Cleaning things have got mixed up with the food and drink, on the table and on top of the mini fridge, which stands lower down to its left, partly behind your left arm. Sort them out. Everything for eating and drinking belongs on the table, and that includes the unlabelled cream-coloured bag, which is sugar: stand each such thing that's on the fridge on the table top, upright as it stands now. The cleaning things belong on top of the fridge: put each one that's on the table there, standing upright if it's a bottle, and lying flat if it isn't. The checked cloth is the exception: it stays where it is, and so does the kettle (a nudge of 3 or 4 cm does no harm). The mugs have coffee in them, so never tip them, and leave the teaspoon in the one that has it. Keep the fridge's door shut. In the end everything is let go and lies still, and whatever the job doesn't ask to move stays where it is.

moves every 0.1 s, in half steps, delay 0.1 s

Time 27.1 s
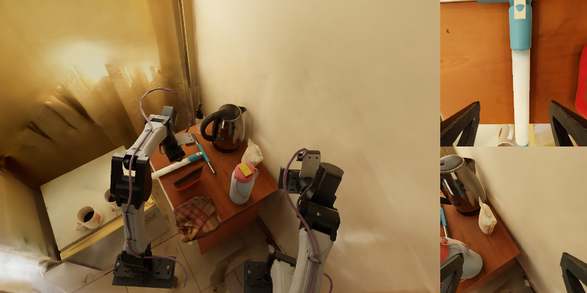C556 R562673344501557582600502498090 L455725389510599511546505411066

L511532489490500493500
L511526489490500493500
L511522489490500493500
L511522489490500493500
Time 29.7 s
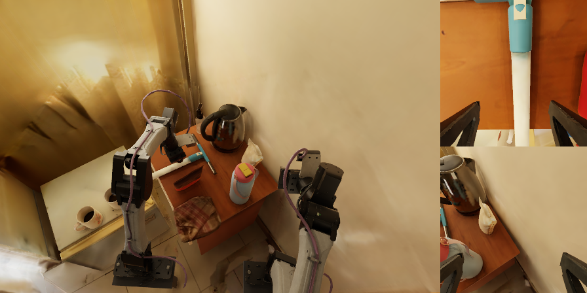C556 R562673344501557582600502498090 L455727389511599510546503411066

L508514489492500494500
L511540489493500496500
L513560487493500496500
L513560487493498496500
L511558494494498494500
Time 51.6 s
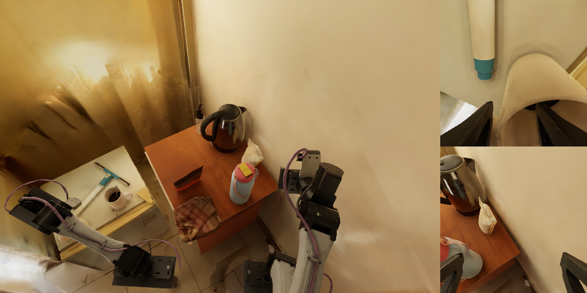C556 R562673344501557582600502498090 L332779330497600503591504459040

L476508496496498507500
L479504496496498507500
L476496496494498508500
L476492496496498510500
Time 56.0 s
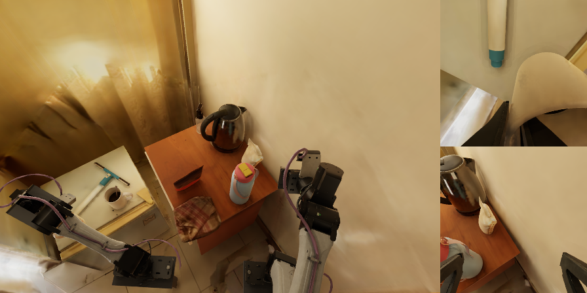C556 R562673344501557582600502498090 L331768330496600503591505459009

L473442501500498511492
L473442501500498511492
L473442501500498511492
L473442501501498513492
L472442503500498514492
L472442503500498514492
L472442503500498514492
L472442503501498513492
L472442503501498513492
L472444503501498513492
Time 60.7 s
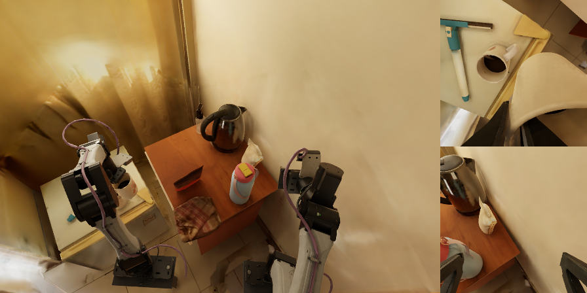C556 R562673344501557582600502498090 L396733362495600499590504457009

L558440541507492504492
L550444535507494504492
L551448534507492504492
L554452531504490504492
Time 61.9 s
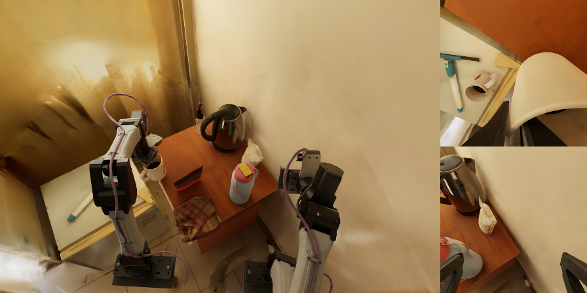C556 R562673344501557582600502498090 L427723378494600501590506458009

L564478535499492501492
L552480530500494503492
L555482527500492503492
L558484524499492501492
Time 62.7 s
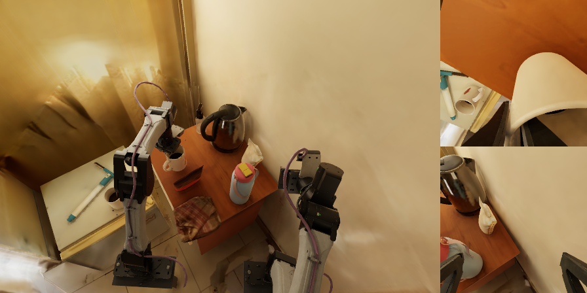C556 R562673344501557582600502498090 L449722388494600501591506458009

L537508517500492503492
L523520514501494501492
L507522507
L494524508504496501492
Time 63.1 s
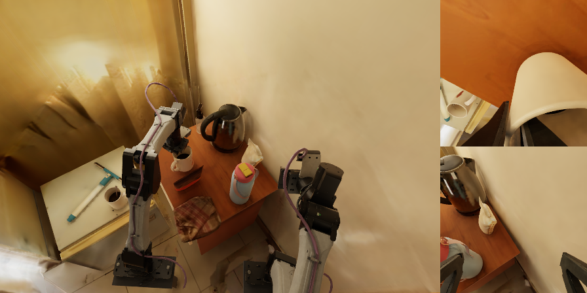C556 R562673344501557582600502498090 L454725389493600499591506460009

L494528508
L493522510504496501492
L493518513506496500492
L493516513506496500492
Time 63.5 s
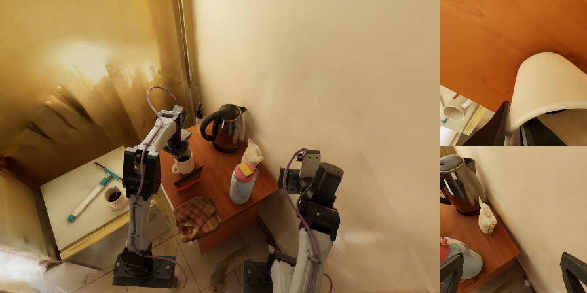C556 R562673344501557582600502498090 L454729389493600498591506460009

L493518510
L493518510
L493516510
L493514510
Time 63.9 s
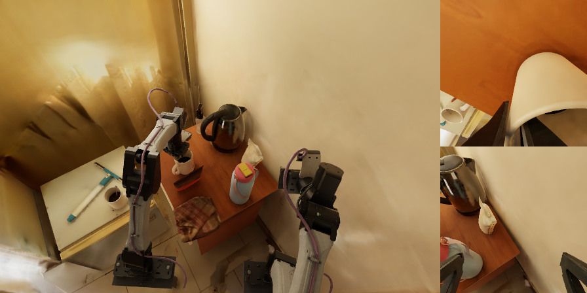C556 R562673344501557582600502498090 L454731389493600499592506460009

L496514510
L496514510
L493514510
L493514510
L493514510
L494514508
L494514508
L494514508
L494514508504498501532
L493514510504498501532
L493512510504498501523
L493506510
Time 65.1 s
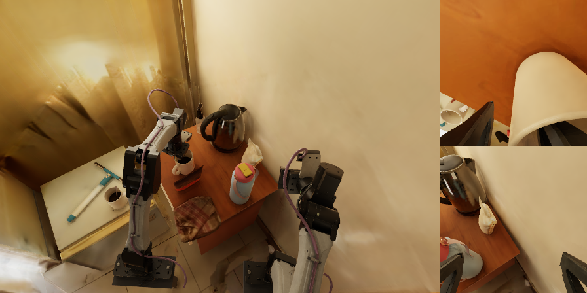C556 R562673344501557582600502498090 L454732389493600500592506460039

L493506507
L492506506
L493474504
L494444503
L500410506506500497500
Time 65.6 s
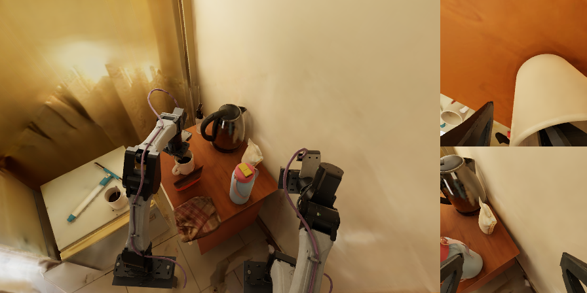C556 R562673344501557582600502498090 L454730390493600500592506460039

L506392508511504491500
L511404514518508482500
L516416524527514473500
L518430538535518470500
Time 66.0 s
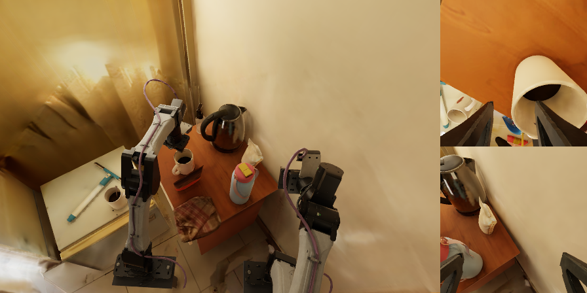C556 R562673344501557582600502498090 L457718392501600507591502458039

L517444551541518467500
L514456562544518467500
L516458569548520466500
L517454576552520467520
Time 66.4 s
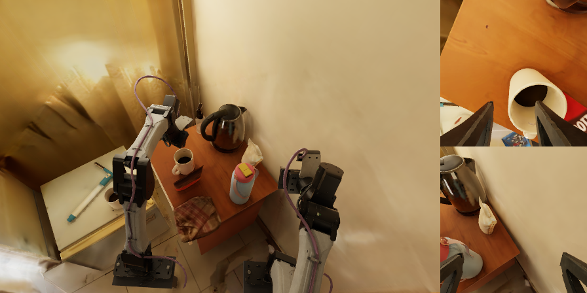C556 R562673344501557582600502498090 L459714396517597520587495451039

L519444578555520467520
L519434583556522466511
L517428585558522465500
L517424588558524465500
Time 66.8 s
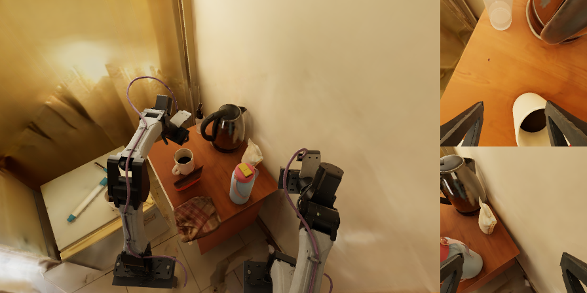C556 R562673344501557582600502498090 L461711405534587535582492443059

L516422586556526466500
L520416590556526466500
L520422590555524467500
L517440579545520474500
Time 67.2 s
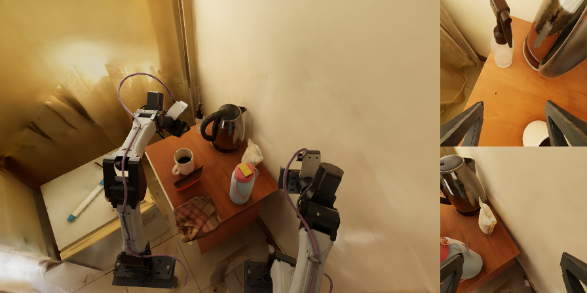C556 R562673344501557582600502498090 L463702415551571548575492434059

L520462571538516479500
L520476562532514484500
L520480559531510486500
L517478554528508489500
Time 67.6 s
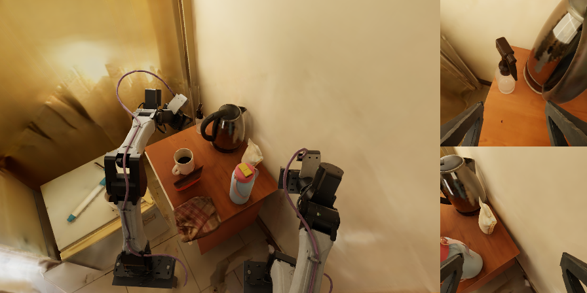C556 R562673344501557582600502498090 L466701422559561553570494429059

L514480545524506490500
L513482541520504494500
L511488537517502494500
L511492534513502496500
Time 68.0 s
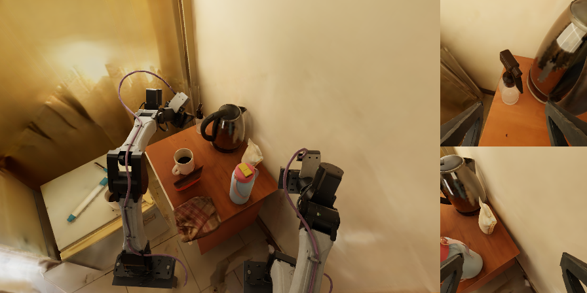C556 R562673344501557582600502498090 L467701426561557555569496428059

L516496532513502496500
L517496531511502497500
L514494525511502497500
L510490524511500497500
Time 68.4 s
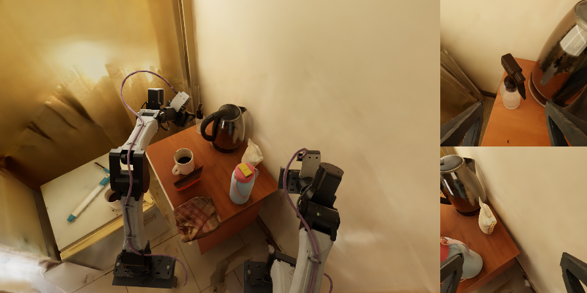C556 R562673344501557582600502498090 L469702427562556555568496427059

L504488521511500497500
L503488523511500497500
L501490521510500499500
L503490520510500499500
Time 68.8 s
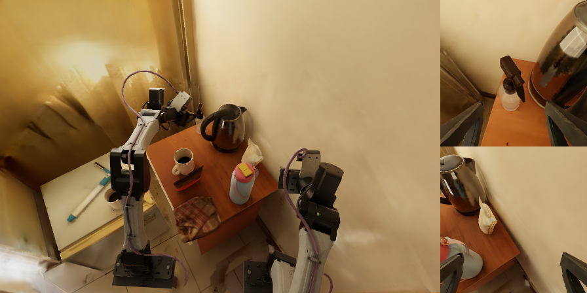C556 R562673344501557582600502498090 L469702428562556555568496427059

L503490520510500499500
L503492520510500499500
L503492520510500499500
L503492520510500499500
L503492520510500499500
L503492520510500499500
L503492517510500499500
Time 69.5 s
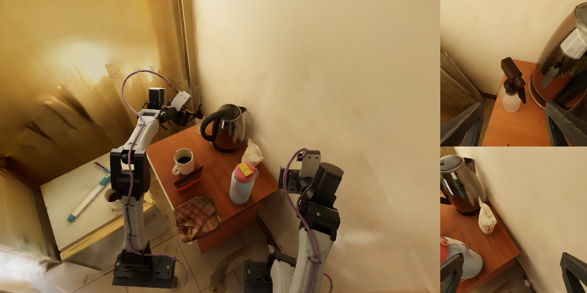C556 R562673344501557582600502498090 L469701429562555556568497427059

L501494513507500499500
L501494507
L500496503
hold
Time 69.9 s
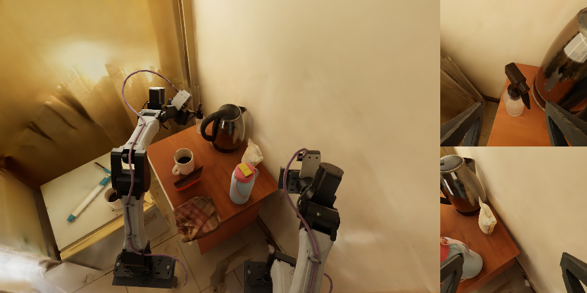C556 R562673344501557582600502498090 L469701430562553558569499427059

hold
hold
L518510516500494500500
L534520525500486500500
L534522525500486500500
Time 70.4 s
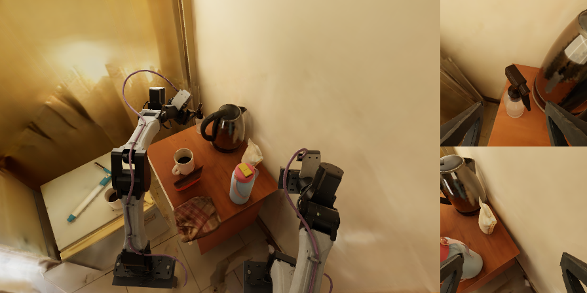C556 R562673344501557582600502498090 L471701431562552559569498428059

L528524528499488501500
L513520533501490501500
L504516535503490503500
L499512527503492503500
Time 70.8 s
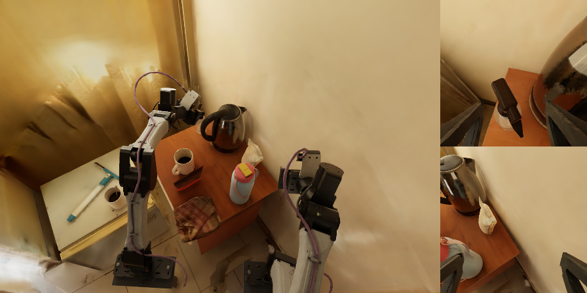C556 R562673344501557582600502498090 L477705435561552560571498430059

L501510521500494503500
L504506518
L506506517
L504512513
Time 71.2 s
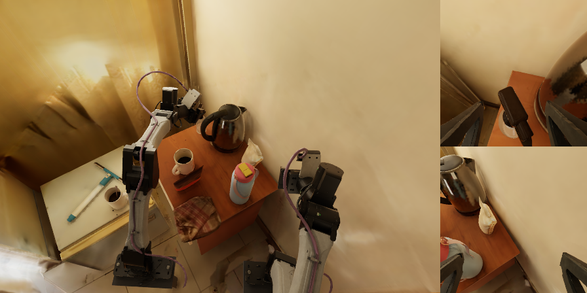C556 R562673344501557582600502498090 L479706438560551561572499430059

L503518511
L503520511497496503500
L500520508497496503500
L499516504497496503500
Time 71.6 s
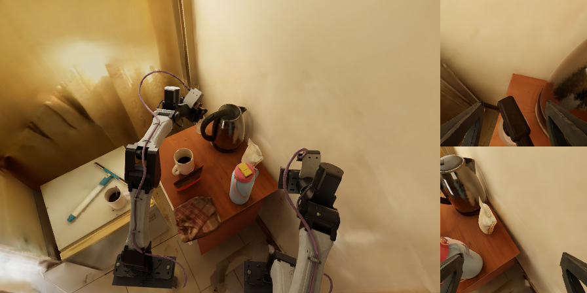C556 R562673344501557582600502498090 L480707439560551561572498430059

L496508504
L496504504
L496504504
L494504503
L494506503
L494506503
L494506503
L494506503
L494506503
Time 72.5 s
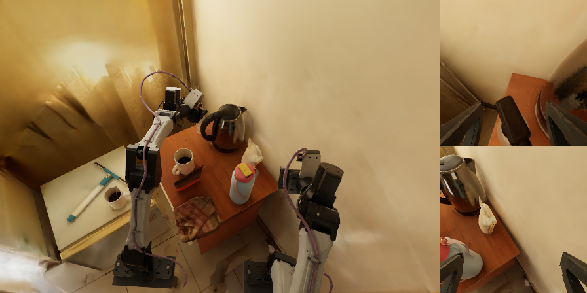C556 R562673344501557582600502498090 L480708439560552561572498431059

L494506503
L496504501
L499504501
hold
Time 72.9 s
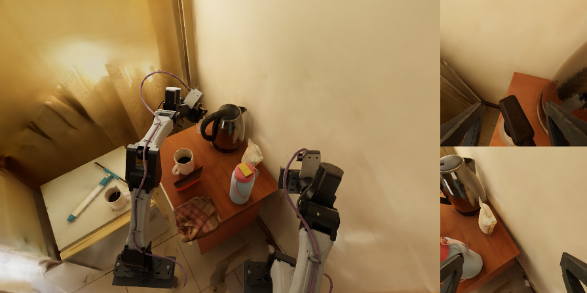C556 R562673344501557582600502498090 L480708440559552562573499431059

hold
hold
L501500499499500501460
L500500497499500501460
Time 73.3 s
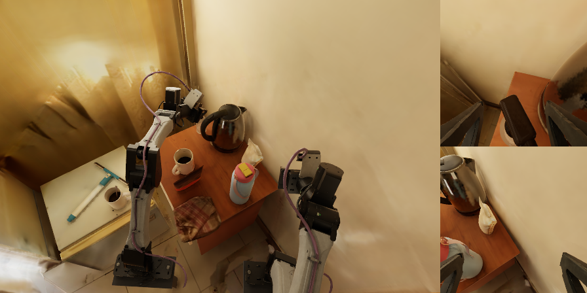C556 R562673344501557582600502498090 L480708440559552562573499432041

L500502497499500501460
L500502497500500500480
L500502497500500500486
L500502497499500499486
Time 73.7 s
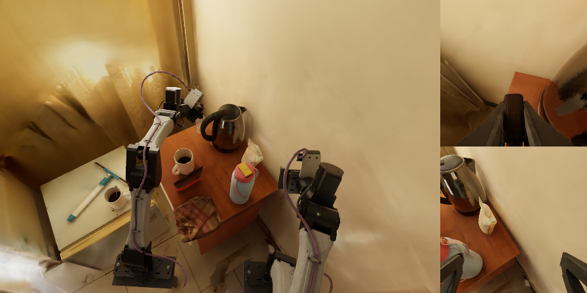C556 R562673344501557582600502498090 L480708440558553562573499432015

L500502497500500500486
L496488496
L493472496
L487446493
L480418492
L477406494
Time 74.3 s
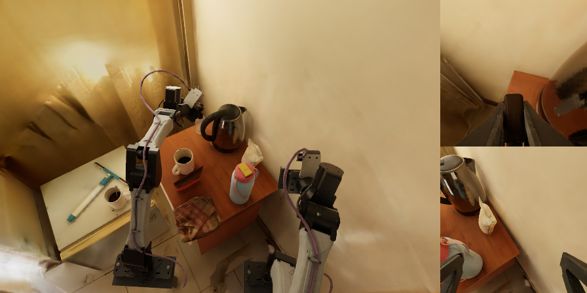C556 R562673344501557582600502498090 L480706439558554561573498432015

L479402493
L482426490
L482448490
L486462489
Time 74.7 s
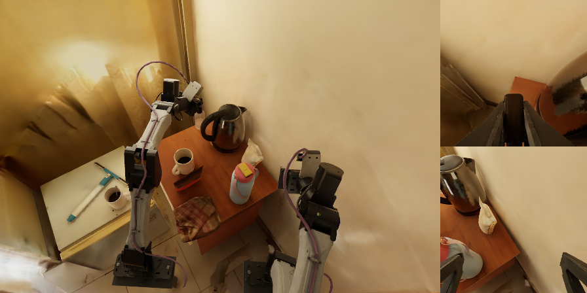C556 R562673344501557582600502498090 L479699439558555561574498432015

L489460492
L490456496507504499490
L490454496508504497490
L492452497510504499490
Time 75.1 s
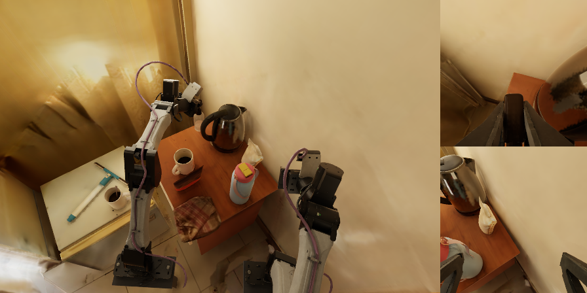C556 R562673344501557582600502498090 L479699439557556560574496432015

L490458499510504499490
L490458499510504499490
L490458499510502499490
L490458499508502497490
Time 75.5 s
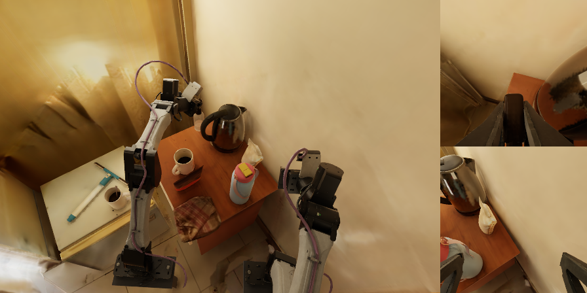C556 R562673344501557582600502498090 L478699438557556559573497432015

L490458499508502497490
L490458499508502497490
L492458500511502497490
L492458500511502497490
L492458500511502497490
L494458500511504497490
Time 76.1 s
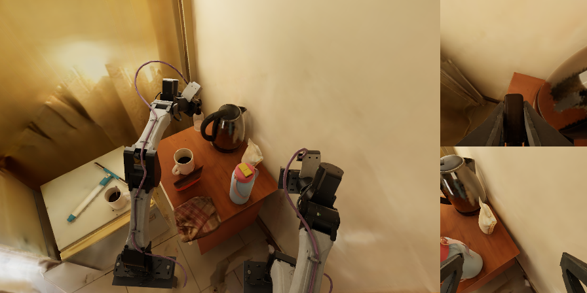C556 R562673344501557582600502498090 L478699439557556559574496433015

L496458499511504497490
L496458499511504497490
L496458499511504497490
L496458499511504497490
L496458499511504497490
L496460499510502499490
L499462499508502497490
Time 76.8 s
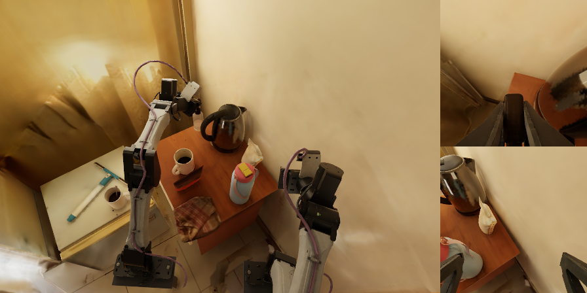C556 R562673344501557582600502498090 L477698439558555560573497432015

L503468497507502499490
L503476497
L503480497
L503480497
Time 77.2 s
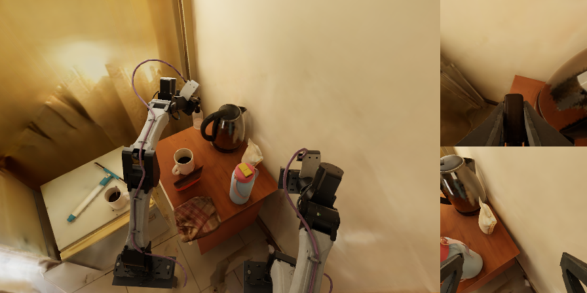C556 R562673344501557582600502498090 L477696439558554560573498432015

L476470490
L448458482504498499490
L450460482
L436470482
L435486480501498501490
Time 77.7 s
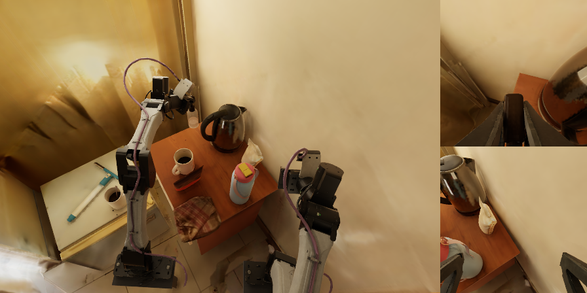C556 R562673344501557582600502498090 L468691438557552563575499433015

L429504475497498500490
L449508480
L443506486
L441504486503500500490
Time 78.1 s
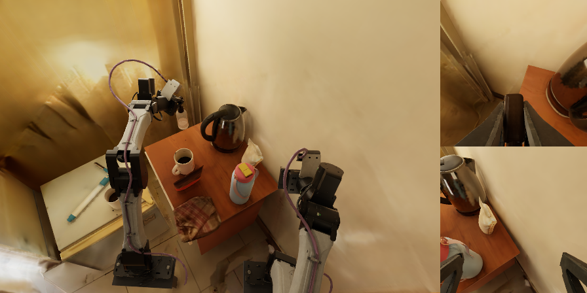C556 R562673344501557582600502498090 L456693435555554564576498436015

L431506482
L448502485
L443502489503500500490
L443508489503500500490
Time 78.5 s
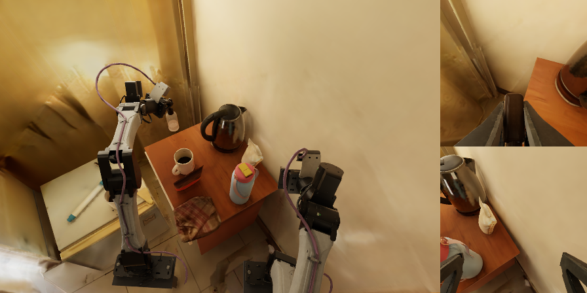C556 R562673344501557582600502498090 L444695434554554565578498437015

L434516485501500499490
L455512486
L446516489501498499490
L445520490
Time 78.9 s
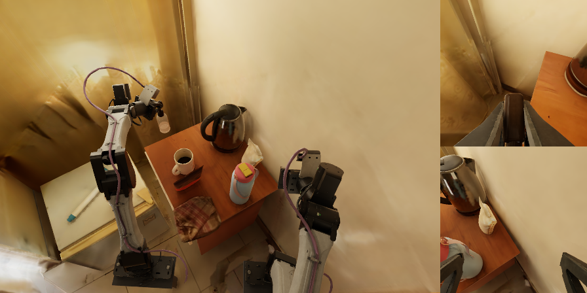C556 R562673344501557582600502498090 L434697433552553567579498439015

L436530490501500499490
L453524490
L449540492499500499490
L448556490494500497490
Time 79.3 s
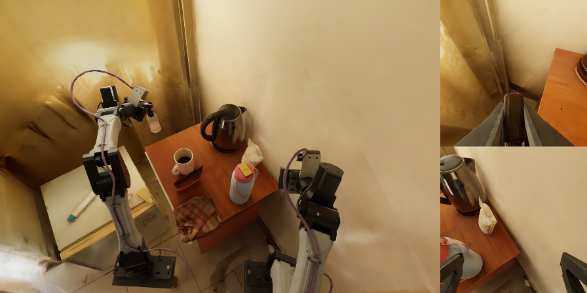C556 R562673344501557582600502498090 L423697432550551570581501441015

L439568490493500496490
L456568493492500497490
L449580492490498496490
L449586492490500496490
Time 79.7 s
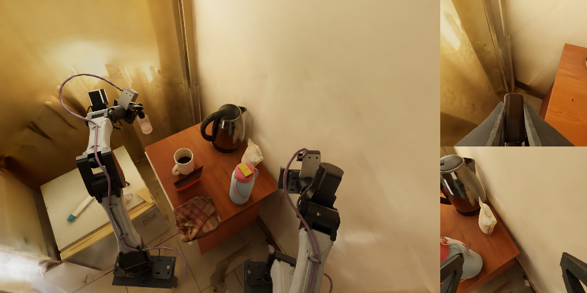C556 R562673344501557582600502498090 L412700431547551572583502444015

L439590490492500494490
L455584492490500493490
L450584490492500494490
L452578489493500496490
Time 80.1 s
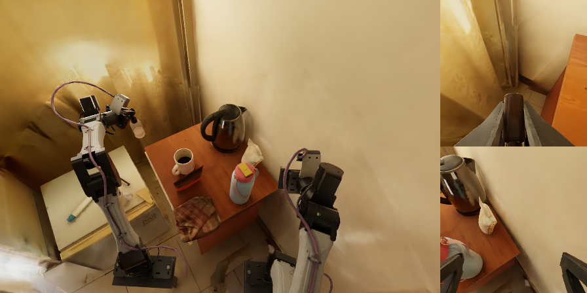C556 R562673344501557582600502498090 L402707429546552572584501446015

L445580487494500494490
L460572492494500494490
L455576489494500494490
L455574489496500496490
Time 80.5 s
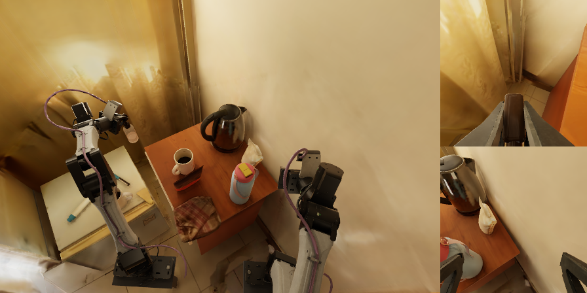C556 R562673344501557582600502498090 L393714427544552573586501448015

L449580486497500494490
L462572487494502494490
L459576485494500494490
L460578483494502494490
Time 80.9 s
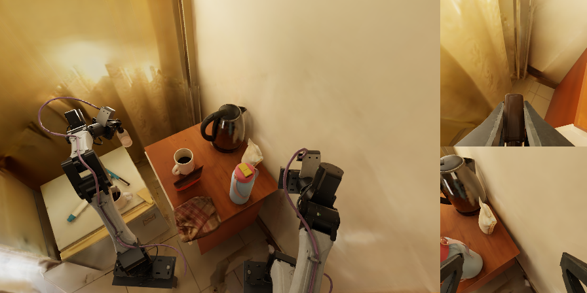C556 R562673344501557582600502498090 L384721425541552575587502450015

L456586479496500493490
L467578482494502492490
L466584477494500492490
L466586477494502492490
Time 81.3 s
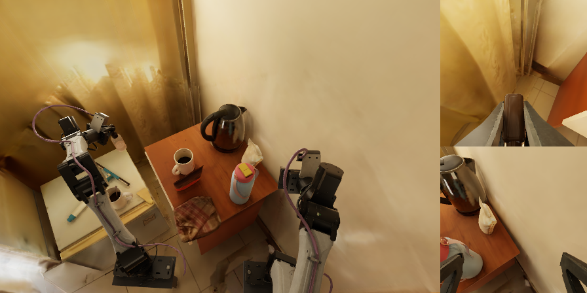C556 R562673344501557582600502498090 L375729422540552575588502452015

L465592476496502493490
L475580480496502493490
L480592477494502492490
L489594480494502492490
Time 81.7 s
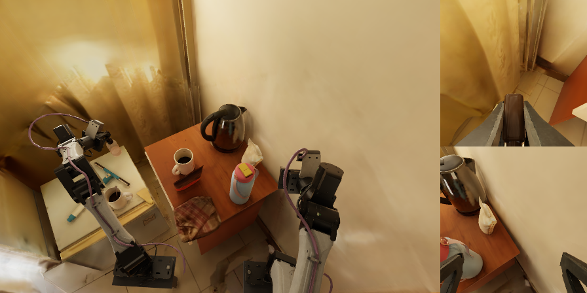C556 R562673344501557582600502498090 L368737419538553576589502454015

L490598482497502492490
L497586483496502490490
L504580487496502490490
L510574490496504490490
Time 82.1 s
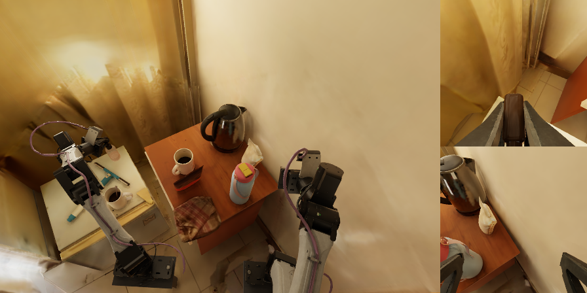C556 R562673344501557582600502498090 L365745418537552577589502455015

L517572494496504490490
L518572493494504492490
L518564493494504492490
L518560493494504492490
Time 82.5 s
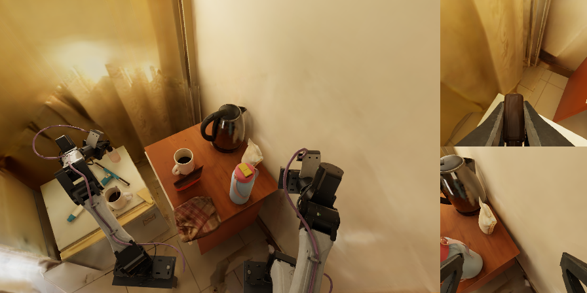C556 R562673344501557582600502498090 L365750418538552577589503455015

L518560493493504490490
L518560493493504490490
L520562491493504490490
L521558490494502489490
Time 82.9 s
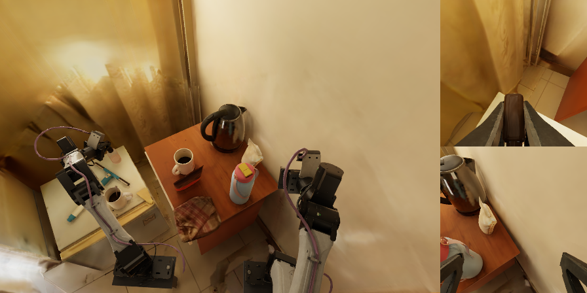C556 R562673344501557582600502498090 L364753418538552577589503454015

L520552491494502489490
L521548490494502489490
L523550486491504489490
L524552484490504487490
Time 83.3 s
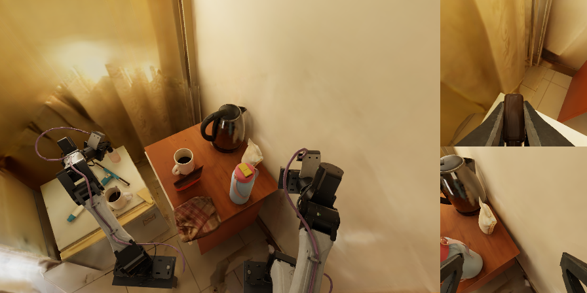C556 R562673344501557582600502498090 L364753419537551578589506454015

L524552484489502486490
L524552484489502486490
L524552484489502486490
L524552484489502486490
L524552484489502486490
L524552484489502486490
L523548486490502487490
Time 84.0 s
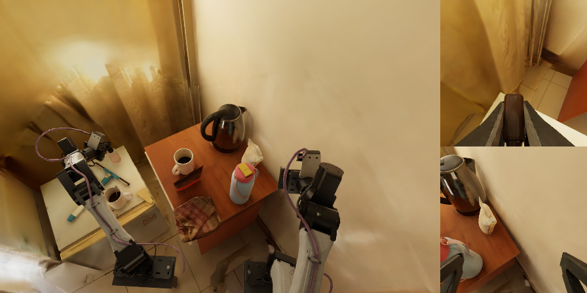C556 R562673344501557582600502498090 L364755418538552577589504454015

L517532489493502490490
L511514494496502493490
L510514493494500494490
L508514494494500494490
